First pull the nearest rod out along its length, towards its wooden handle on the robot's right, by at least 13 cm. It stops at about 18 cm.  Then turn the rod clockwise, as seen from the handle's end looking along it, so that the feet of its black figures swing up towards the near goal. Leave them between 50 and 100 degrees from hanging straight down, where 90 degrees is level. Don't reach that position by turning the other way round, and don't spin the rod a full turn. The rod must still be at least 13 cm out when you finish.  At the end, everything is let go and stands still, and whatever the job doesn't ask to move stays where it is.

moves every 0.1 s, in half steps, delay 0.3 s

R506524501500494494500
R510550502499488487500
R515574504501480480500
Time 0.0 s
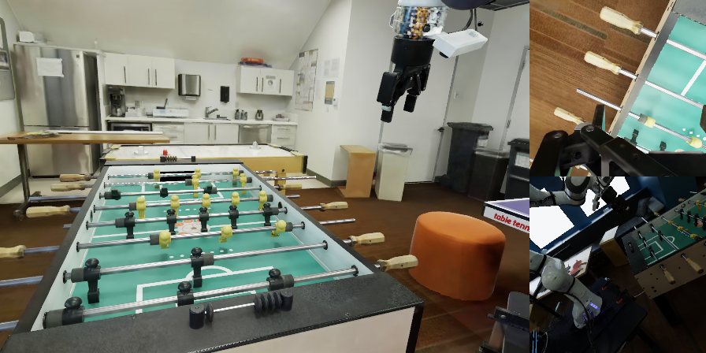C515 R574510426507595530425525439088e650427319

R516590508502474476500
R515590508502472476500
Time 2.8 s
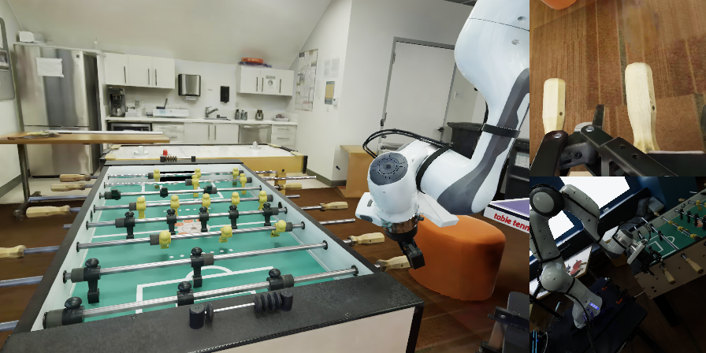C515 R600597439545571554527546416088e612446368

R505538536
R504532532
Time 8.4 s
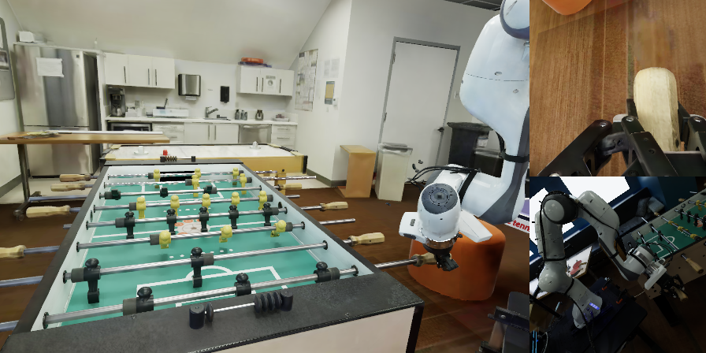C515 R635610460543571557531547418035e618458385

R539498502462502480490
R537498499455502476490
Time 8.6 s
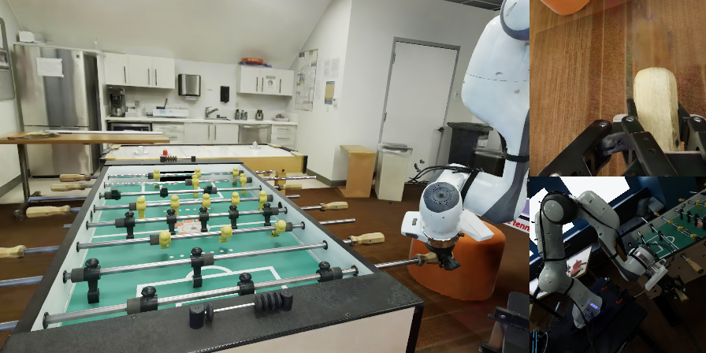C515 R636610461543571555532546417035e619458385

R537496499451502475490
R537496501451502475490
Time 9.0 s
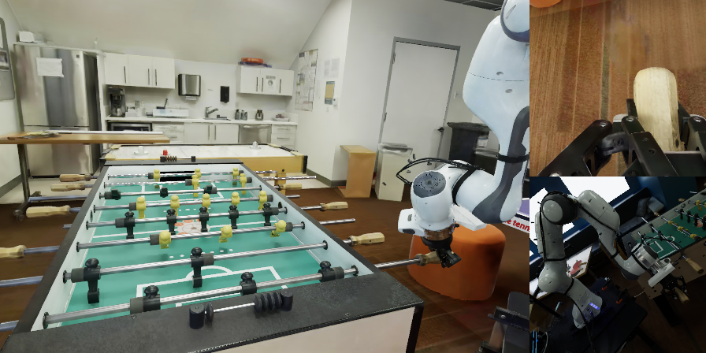C515 R638611460549578540534525409035e620459386

R531494500447500474490
R527494499445500473490
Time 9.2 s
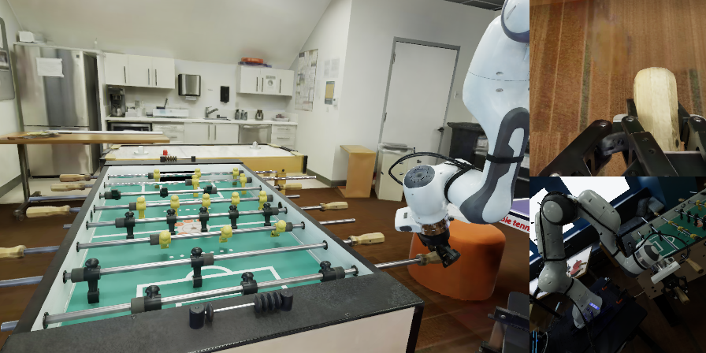C515 R639611460552580531535513407035e621459387

R525494500445500473490
R523494500443498473490
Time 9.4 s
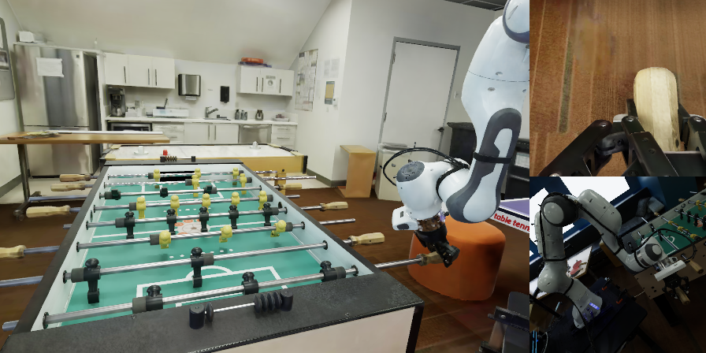C515 R639611460555580521535501406035e622460388

R521492499443498473490
R517492498443500473490
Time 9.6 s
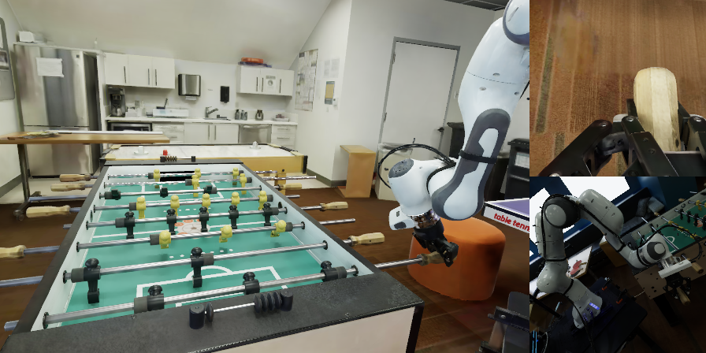C515 R640611459559580512535488407035e623462389

R515492498440500474490
R511492499446502478490
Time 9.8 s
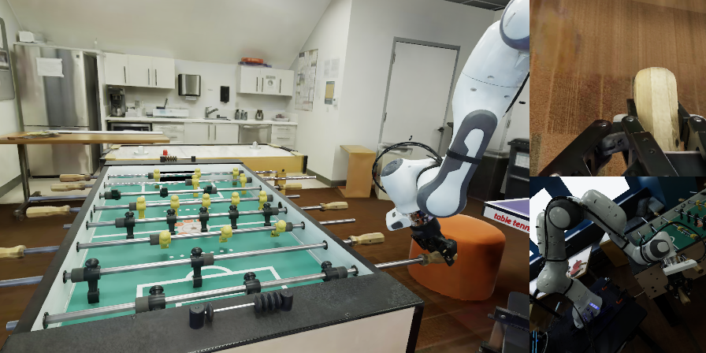C515 R641611459564577503535475410035e623464391

R509494498451502481490
R506494500464504487490
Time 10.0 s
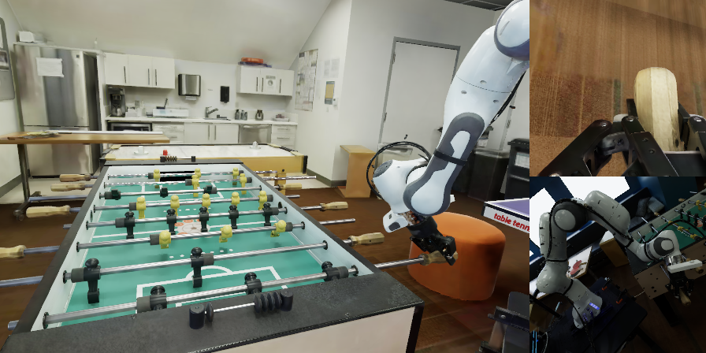C515 R642610459568573495534463414035e622468393

R504496501475504492490
R502496500483504494490
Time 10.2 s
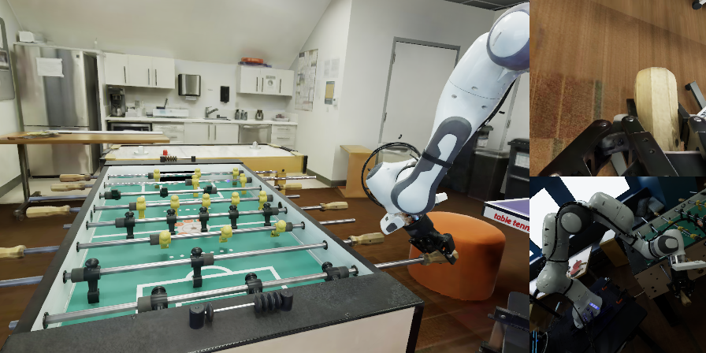C515 R642610458571569488532452418035e621472395

R500496502486504497490
R500496502488506497490
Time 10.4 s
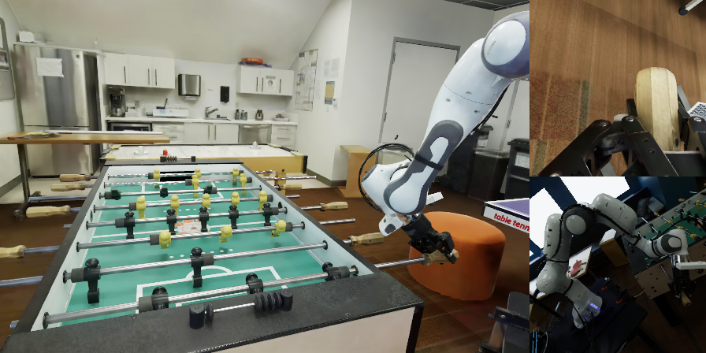C515 R643610458573567485532448420035e621474396

R498496501488506497490
R498496501490506498490
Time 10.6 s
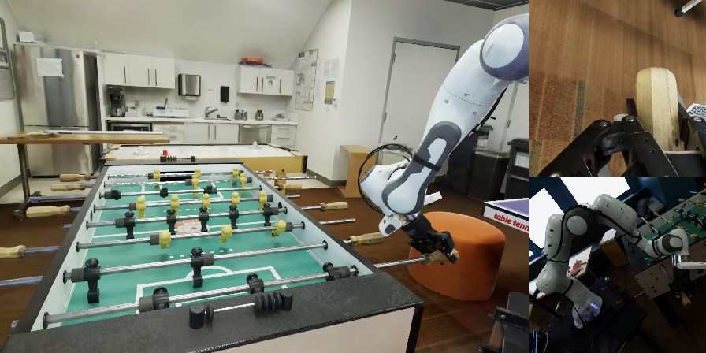C515 R643610458573566484531447421035e621474396

R498498501494504499490
hold
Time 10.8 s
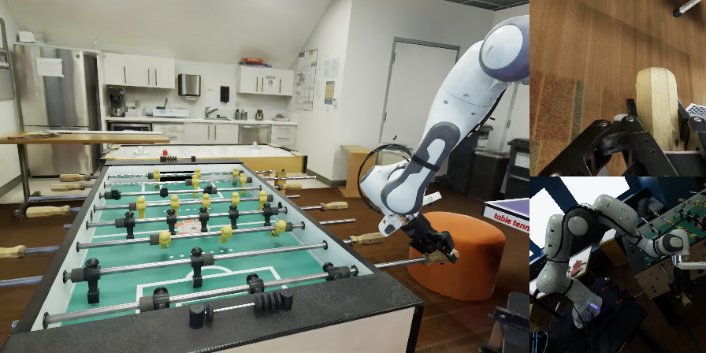C515 R643610458573566483531445422035e621475397

R497498503
R497498503
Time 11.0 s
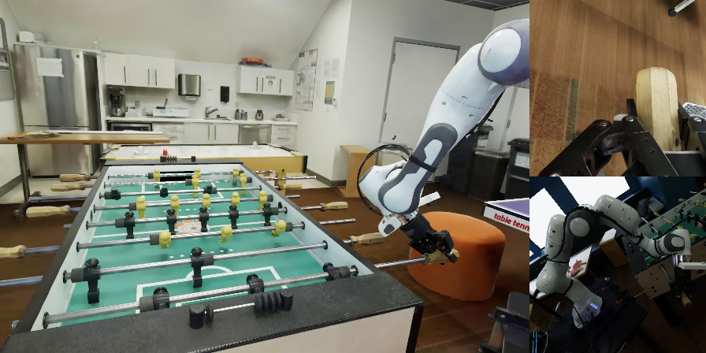C515 R643610458574565479529442424035e621477397

R497498503
R497498503
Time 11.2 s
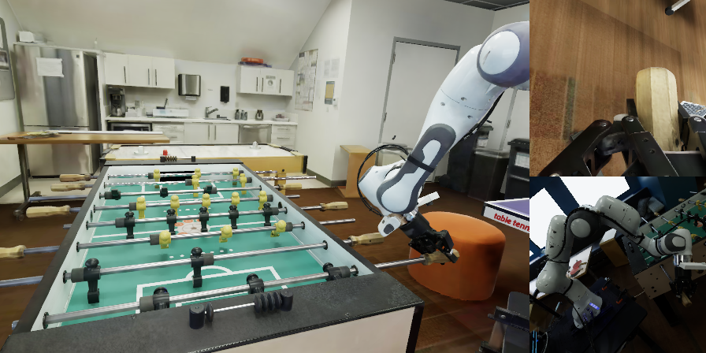C515 R643610458574564478529442424035e621477398

R497498503502500500534
R497498503502500500534
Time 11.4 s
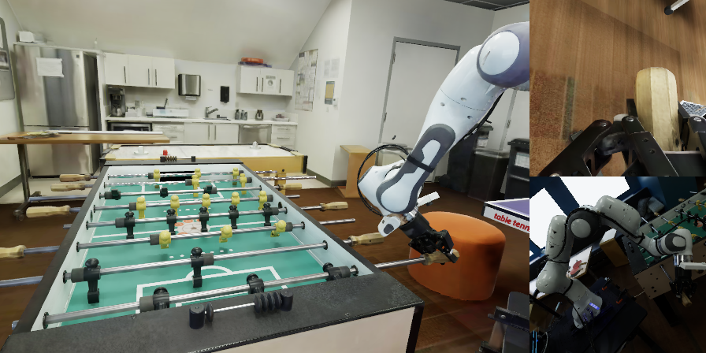C515 R643610458574564478529441424035e621477398

R497498503502500500534
R496502501504500501525
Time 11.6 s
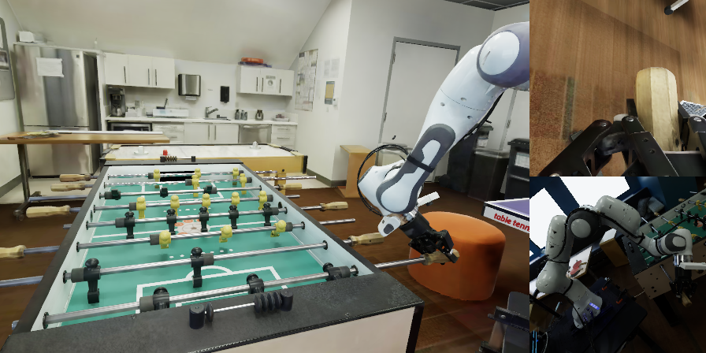C515 R643610458574564478529441424035e621477398

R497508497501498502515
R498508493501498502506
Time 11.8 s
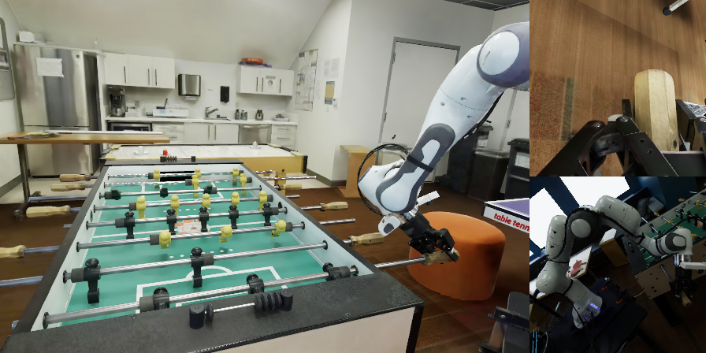C515 R643609459574564478528442424053e621477398

R498508493
R498508493
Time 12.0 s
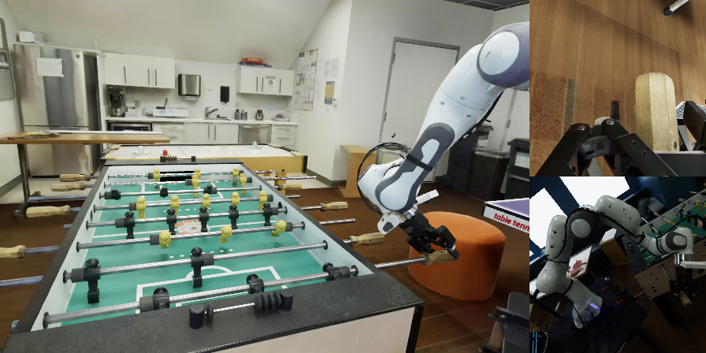C515 R643609459574564478528442424066e621477398

R499506496
hold
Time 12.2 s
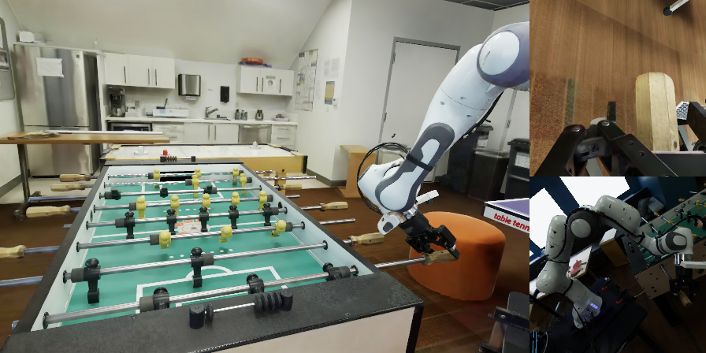C515 R643609459574564478528442424068e621477398

hold
R501496502
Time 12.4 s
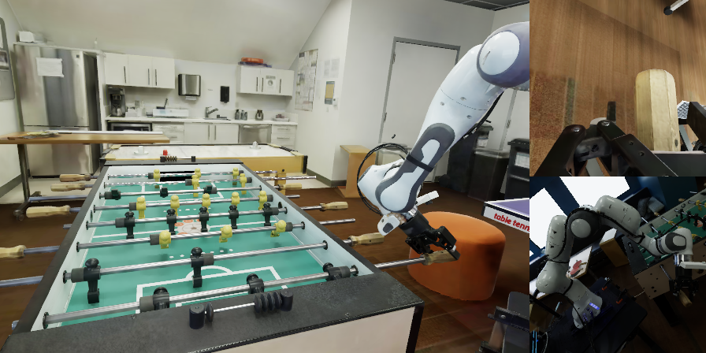C515 R643610458573564478528442424068e621477398

R501494502
R485480509500500498520
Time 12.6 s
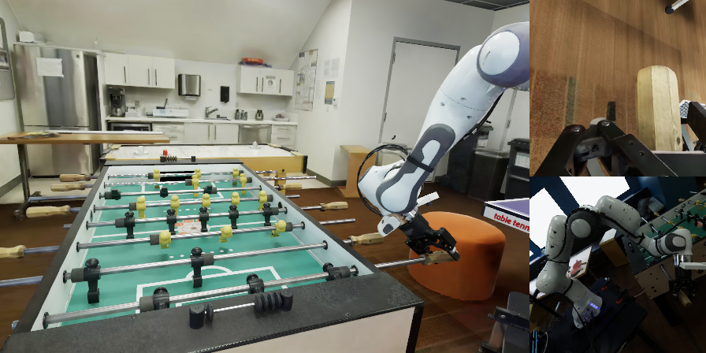C515 R643610458573565479529442424068e621477398

R468466512500500498520
R442442518500500498517
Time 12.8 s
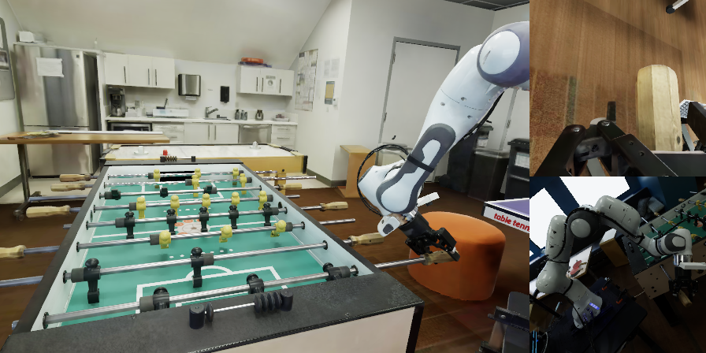C515 R643610458573565479529442424068e621477398

R422422521499500498507
R421400519
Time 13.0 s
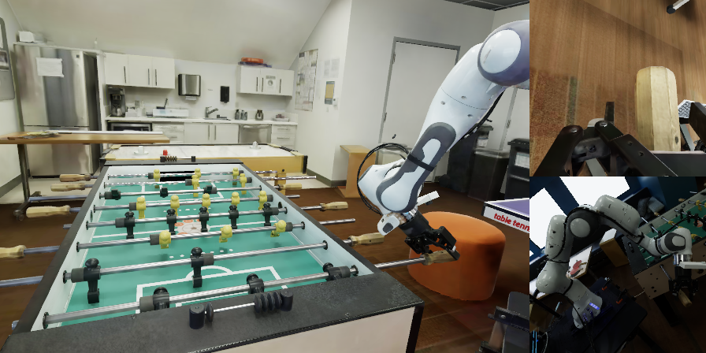C515 R642609459573565480530443423081e621476397

R430386515
R457416508494502499500
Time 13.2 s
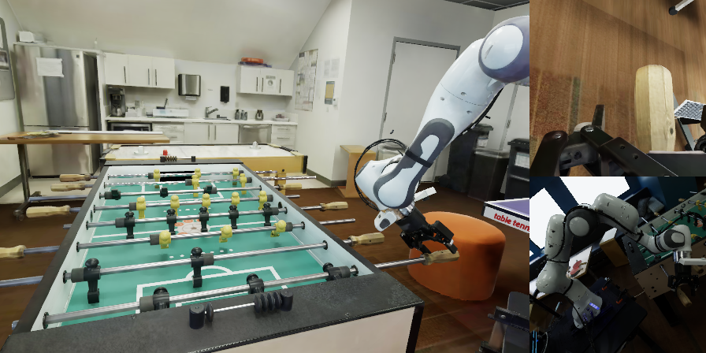C515 R637604461573565481530444423088e620474396

R479450503492502500500
R495482497490502499500
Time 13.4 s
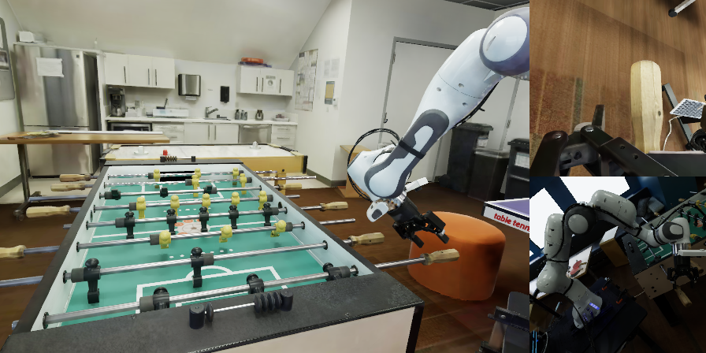C515 R631596463574565482529445422088e618471394

R501500494490502499500
R501506494490502499500
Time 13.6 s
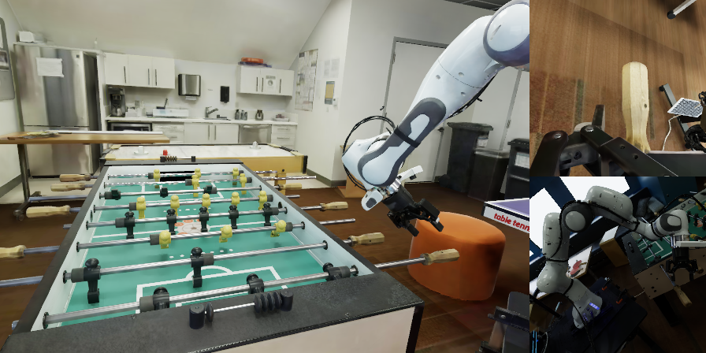C515 R629591463574565483529446421088e617469392

R499506496489502501500
R498506500492502500500
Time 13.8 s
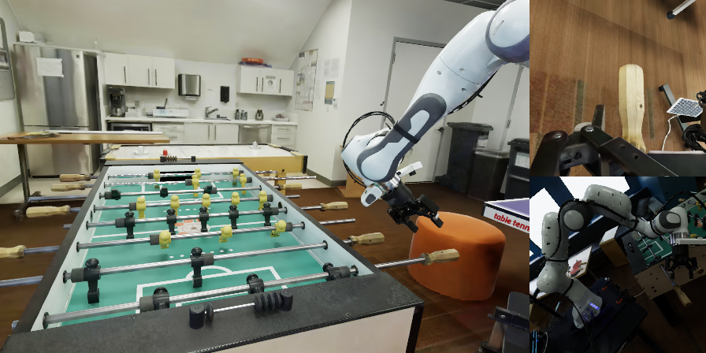C515 R628589463574565483529446421088e617468392

R499506504
R498506508
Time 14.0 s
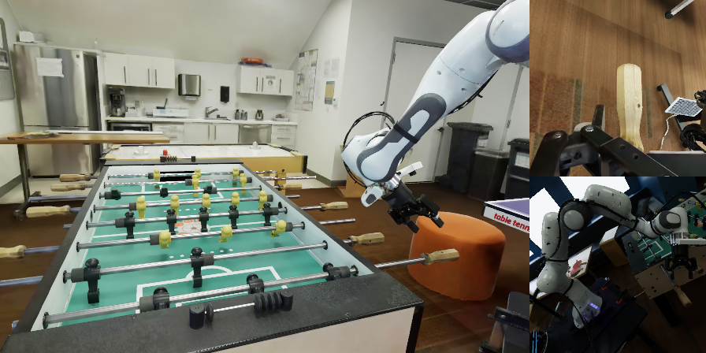C515 R628589462574565481529444422088e617469392

R499506506
R499502504
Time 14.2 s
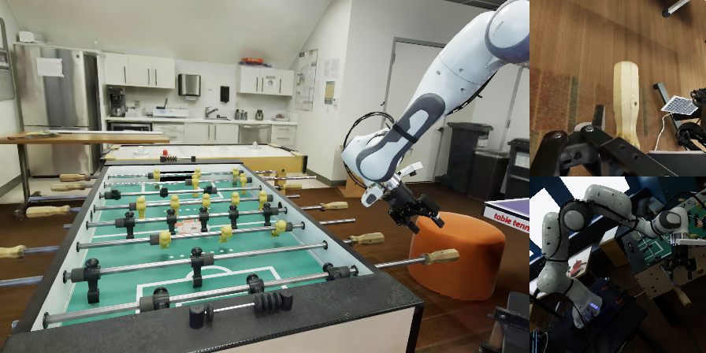C515 R628589462574564479529443423088e617469392

hold
hold
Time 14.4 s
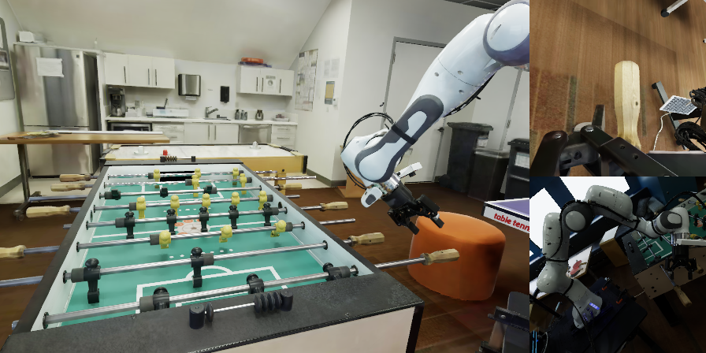C515 R628590463574564479528442423088e617470393

hold
hold
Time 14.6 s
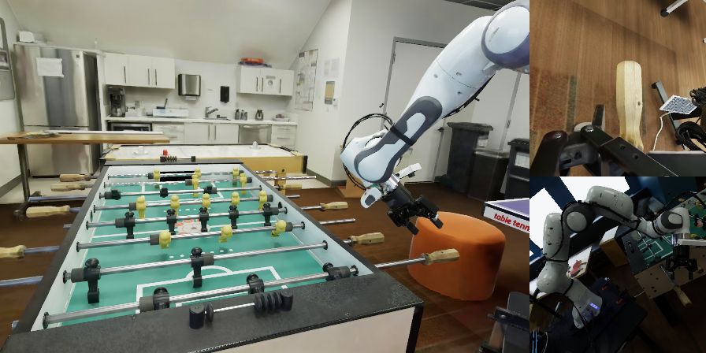C515 R628590463574564479528442423088e617471393

hold
hold
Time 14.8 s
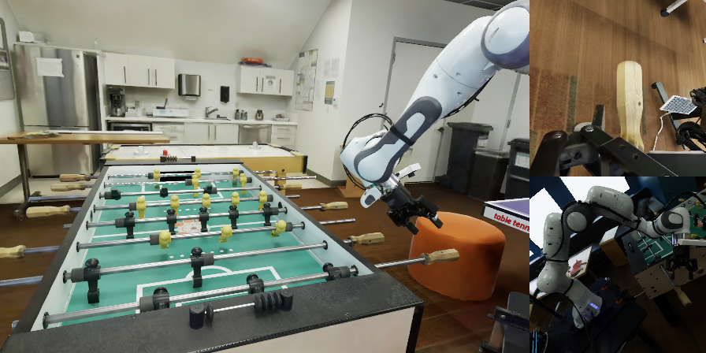C515 R628590463574564479528442423088e617471393

hold
hold
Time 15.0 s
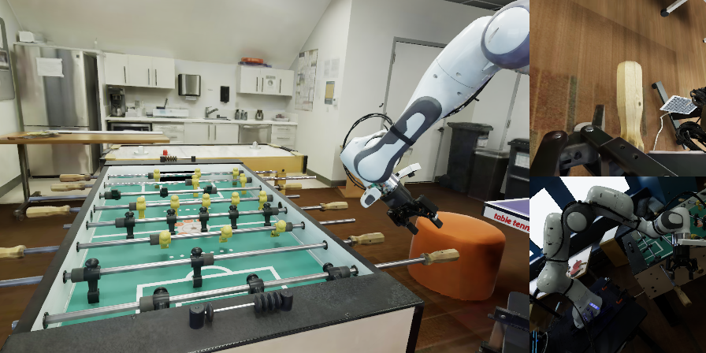C515 R628590463574564479528442423088e617471393

hold
hold
